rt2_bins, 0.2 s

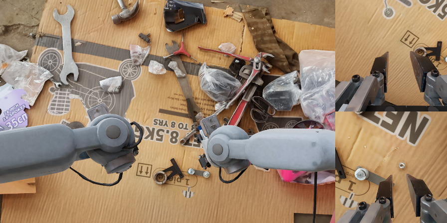R 276 -76 44, -1 3 -100, 44 -90 -3, 19. L 248 167 200, 0 3 -100, 50 -87 -3, 28. Camera 126 42 1218, 24 2 -97, 6 -100 0

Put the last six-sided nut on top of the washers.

0 131 127 120 128 128 128 205 128 128 128 128 128 128 185
